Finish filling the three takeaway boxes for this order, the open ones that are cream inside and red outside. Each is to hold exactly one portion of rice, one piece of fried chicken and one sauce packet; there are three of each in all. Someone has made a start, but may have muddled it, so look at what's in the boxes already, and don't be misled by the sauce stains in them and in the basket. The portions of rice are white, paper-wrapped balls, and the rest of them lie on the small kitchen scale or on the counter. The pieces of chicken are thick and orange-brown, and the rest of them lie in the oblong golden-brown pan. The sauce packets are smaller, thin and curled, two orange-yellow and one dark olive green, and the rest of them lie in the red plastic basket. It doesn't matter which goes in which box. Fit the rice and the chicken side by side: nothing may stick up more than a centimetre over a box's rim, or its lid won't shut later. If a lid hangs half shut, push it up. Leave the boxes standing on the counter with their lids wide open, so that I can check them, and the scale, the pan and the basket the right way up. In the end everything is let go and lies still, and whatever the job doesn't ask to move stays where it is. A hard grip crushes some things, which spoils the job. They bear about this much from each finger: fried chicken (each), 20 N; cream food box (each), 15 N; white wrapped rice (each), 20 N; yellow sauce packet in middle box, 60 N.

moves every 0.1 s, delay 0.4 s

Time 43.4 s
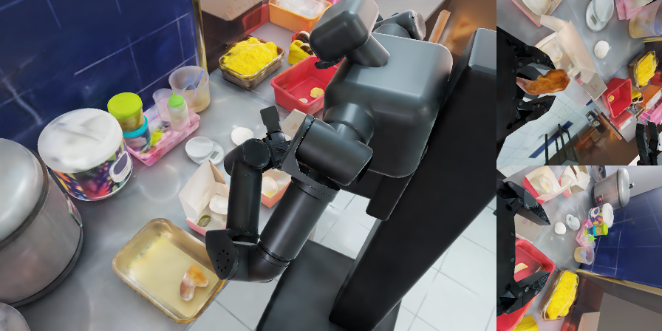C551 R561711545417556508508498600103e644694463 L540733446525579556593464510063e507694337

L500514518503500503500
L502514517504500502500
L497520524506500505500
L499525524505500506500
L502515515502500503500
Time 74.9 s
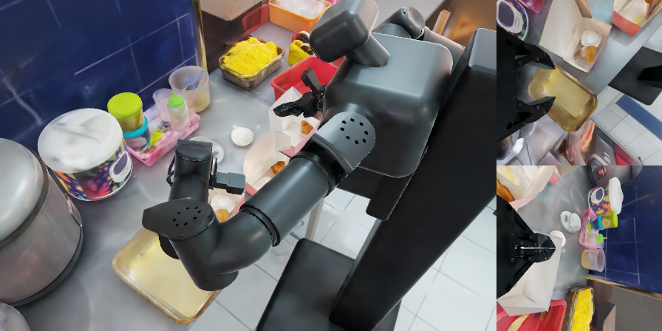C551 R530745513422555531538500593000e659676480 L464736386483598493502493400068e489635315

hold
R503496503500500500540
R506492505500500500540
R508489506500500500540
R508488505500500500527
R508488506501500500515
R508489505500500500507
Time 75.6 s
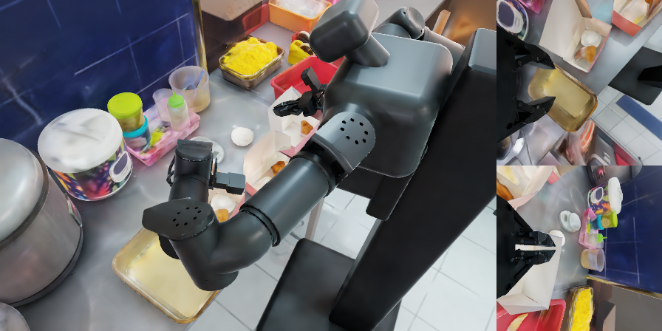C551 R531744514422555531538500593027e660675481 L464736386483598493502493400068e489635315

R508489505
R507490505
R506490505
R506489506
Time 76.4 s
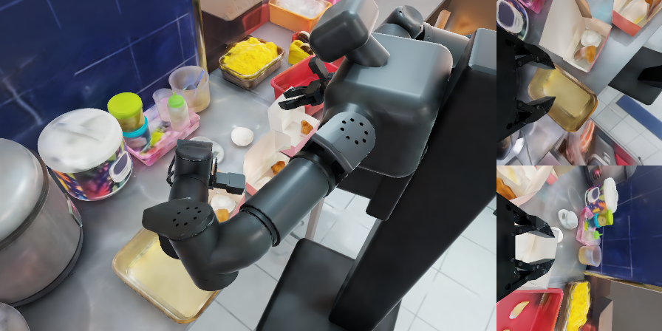C551 R537735519422554531538500593053e665667480 L464736386483598493502493400068e489635315

R507488507
R506491506
R503496503
hold
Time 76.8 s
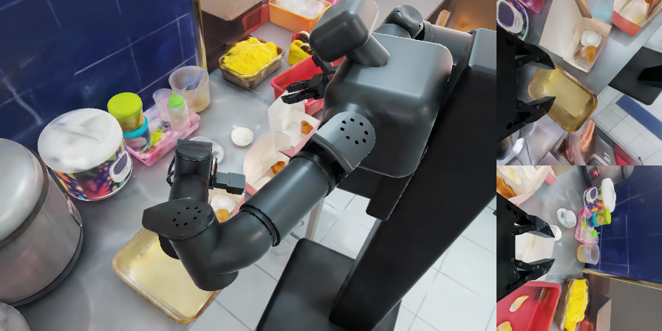C551 R539731522422554531537500593053e666663480 L464736386483598493502493400068e489635315

hold
hold
R498499500501498500500e499500502
R493501501502493499500e496503510
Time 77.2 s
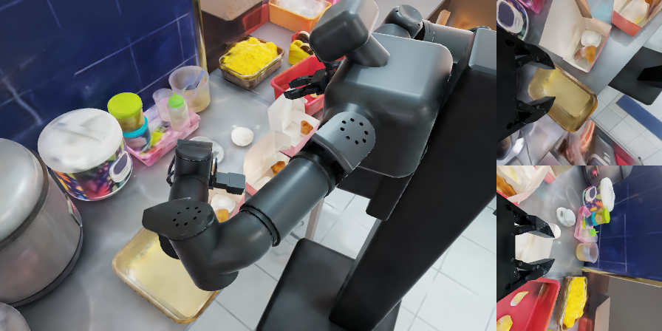C551 R541729524422555531538500593053e667661480 L464736386483598493502493400068e489635315

R486503505503487498500e492506522
R481502512505482497500e487508532
R479499519506479495500e482508539
R479495527507478494500e478507543
R480488535507479493500e475503545
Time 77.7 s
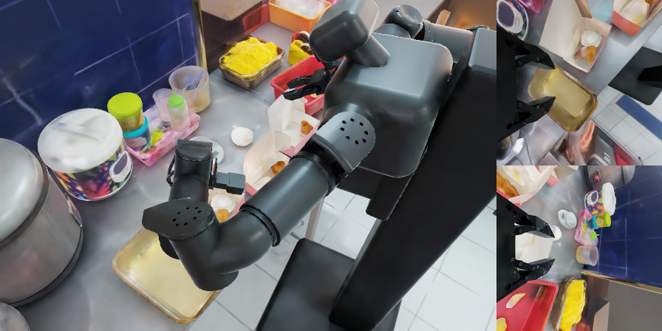C551 R538730523420555524528498596053e665662485 L464736386483598493502493400068e489635315

R483481540507481493500e474499544
R485473543507484493500e474494541
R489470541506488493500e476491536
R490468536505491495500e479490529
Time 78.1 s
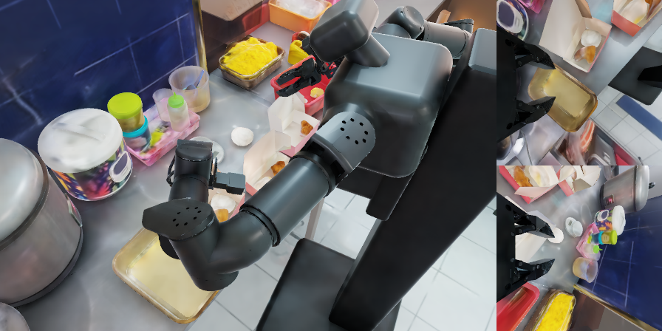C551 R531730530422562501495491599053e658664500 L464736386483598493502493400068e489635315

R493472529504494496500e484491521
R496481519503497498500e490494513
R497490509e496498505
R499498503
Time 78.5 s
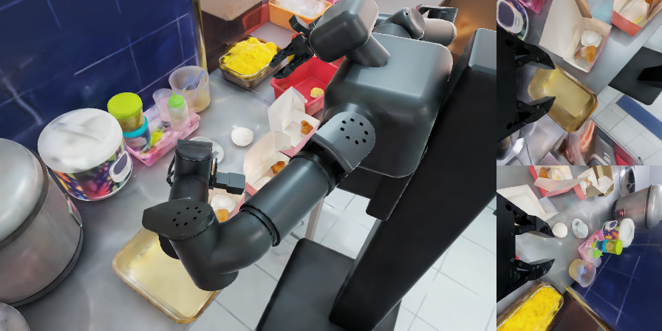C551 R527719545430570491474487596053e649661514 L464736386483598493502493400068e489635315

hold
hold
hold
R501504503500499499500e498500501
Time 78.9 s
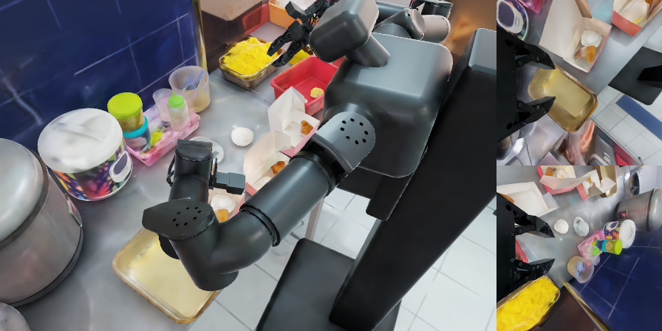C551 R526714549431572491471485594053e646660518 L464736386483598493502493400068e489635315

R504514509501498497500e495503503
R509529516503497494500e492506504
R515543521504496490500e488509505
R523554523504494487500e485511507
R531560523504492484500e483510508
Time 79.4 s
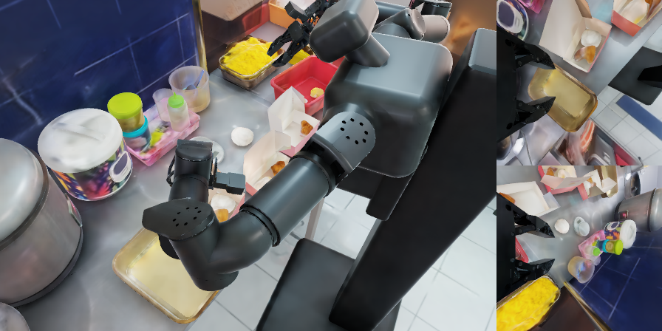C551 R527717551433573490469484594053e645661519 L464736386483598493502493400068e489635315

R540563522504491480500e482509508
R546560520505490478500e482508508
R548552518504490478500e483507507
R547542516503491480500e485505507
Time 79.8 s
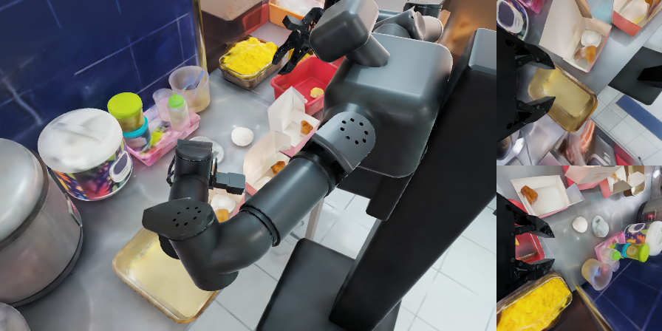C551 R537738560449585490458485589053e640664521 L464736386483598493502493400068e489635315

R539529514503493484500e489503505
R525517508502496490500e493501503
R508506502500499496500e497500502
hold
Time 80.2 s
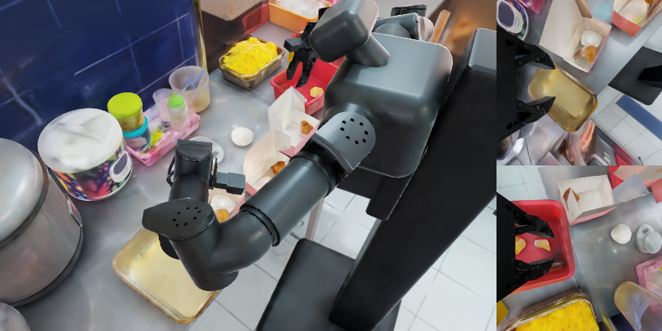C551 R557760568480597491442496581053e634667523 L464736386483598493502493400068e489635315

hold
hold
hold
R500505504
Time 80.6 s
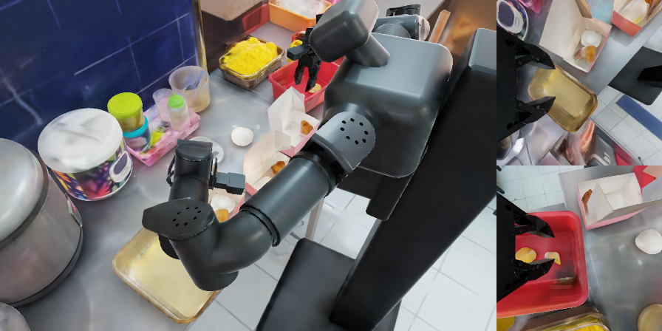C551 R563764570489599492439500579053e632667525 L464736386483598493502493400068e489635315

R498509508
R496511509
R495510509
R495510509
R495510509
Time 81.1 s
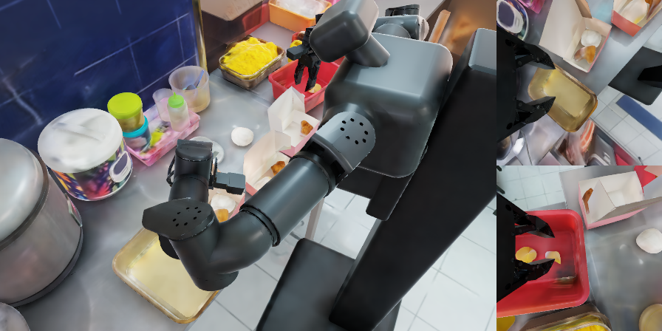C551 R563766572489599492439500579053e630668525 L464736386483598493502493400068e489635315

R496507505
R497507503
R497510503
R497511502
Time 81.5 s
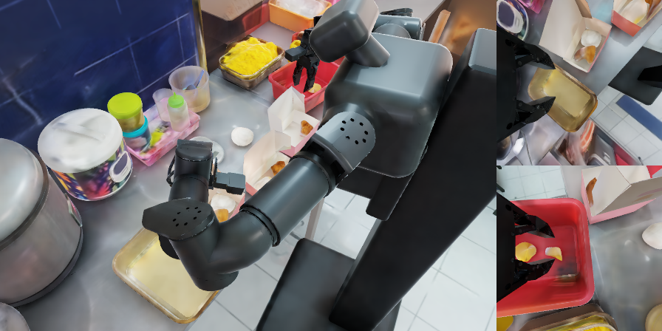C551 R562770576489599492439500579053e625671525 L464736386483598493502493400068e489635315

R496509502
R497508502
R497508502
R497508502
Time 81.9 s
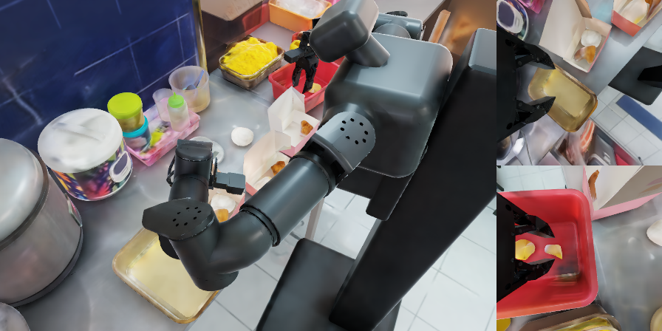C551 R562774577489599491439500579053e622674525 L464736386483598493502493400068e489635315

R497506501
R498505500
R498505500
R498505499
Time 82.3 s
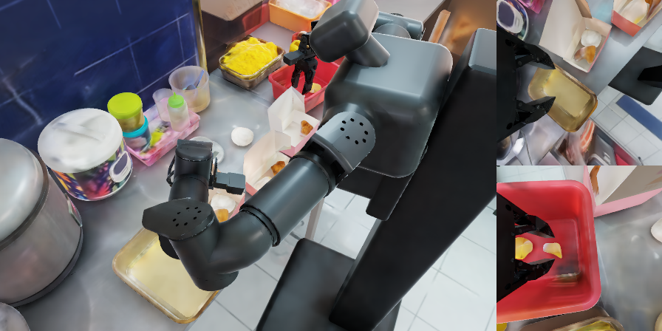C551 R562777578489599491439500579053e619676525 L464736386483598493502493400068e489635315

R498505499
R498505500
R499505500
R498504499
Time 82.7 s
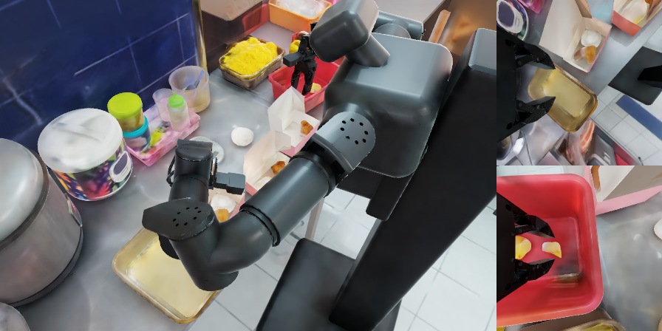C551 R561779578489599491439500579053e618677525 L464736386483598493502493400068e489635315

R498504499
R498505499
R498505499
R498505499
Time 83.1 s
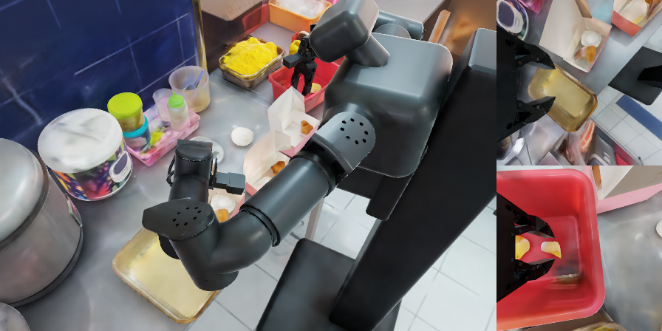C551 R562780578489599491439500580053e617677524 L464736386483598493502493400068e489635315

R498504500
R498504500
R498504499
R498502499
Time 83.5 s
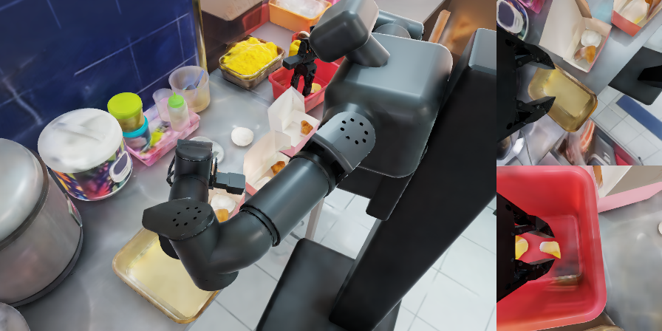C551 R561782578489599491439500579053e616678524 L464736386483598493502493400068e489635315

hold
hold
hold
hold
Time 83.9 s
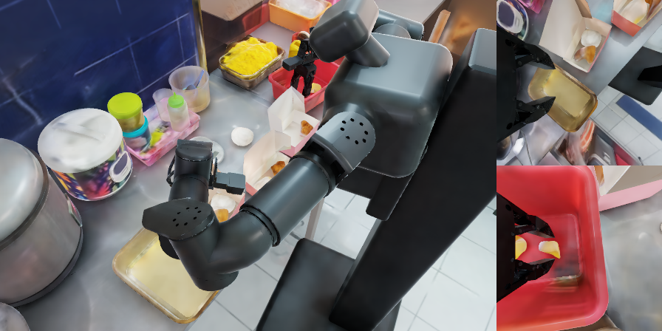C551 R561783578489599491439500580053e615679524 L464736386483598493502493400068e489635315

R499501499500500500495
R499501499500500500495
R500500500500500500491
R500500500500500500491
R500500500500500500491
R500500500500500500491
R500500500500500500491
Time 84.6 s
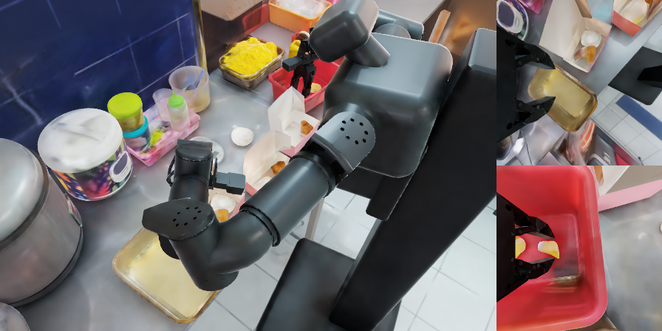C551 R561783578489599491439500579047e615679524 L464736386483598493502493400068e489635315

R500500500500500500491
R500500500500500500491
R501500500500500500491
R501500500500500500491
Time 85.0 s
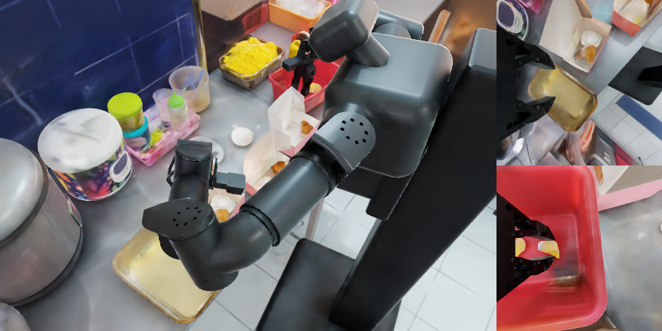C551 R561783578489599491439500579038e615679524 L464736386483598493502493400068e489635315

R501501500500500500491
R501501500500500500491
R501500500500500500495
R501500500500500500495
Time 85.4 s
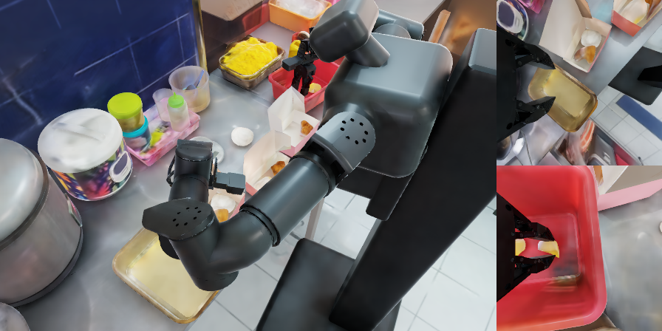C551 R561783578489599491439500579033e615679524 L464736386483598493502493400068e489635315

R502495500500500500495
R504489500500500500506
R504485500
R503484500500500500506
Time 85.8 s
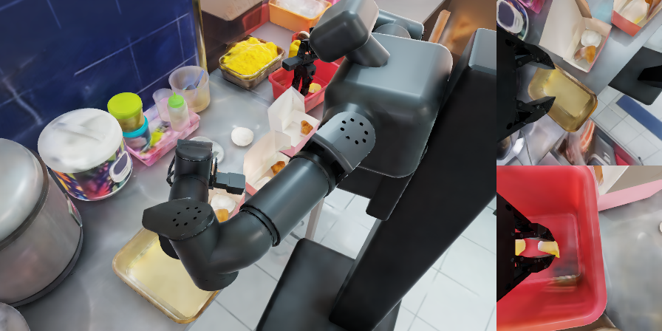C551 R561783578489599491439500579032e615678524 L464736386483598493502493400068e489635315

R503484500500500500506
R503486501
R500500500500500500506
R500500500
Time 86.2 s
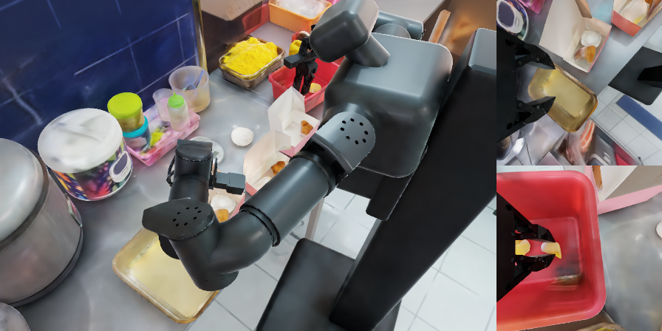C551 R562779578489599491439500580028e619676524 L464736386483598493502493400068e489635315

R499498499500500500506
R499496501500500500506
R498498500
R498498501500500501506
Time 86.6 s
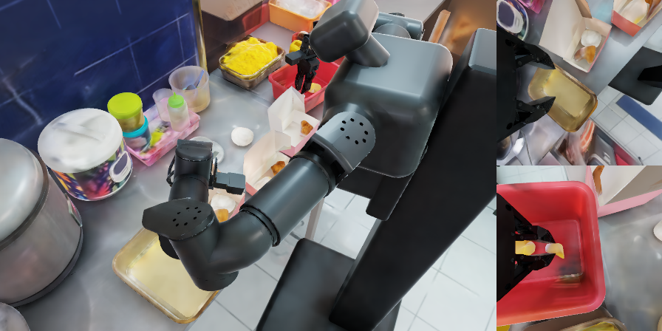C551 R564777578489599491440500580024e621675525 L464736386483598493502493400068e489635315

R498498501
R499498501500500500506
R499499500500500500506
hold
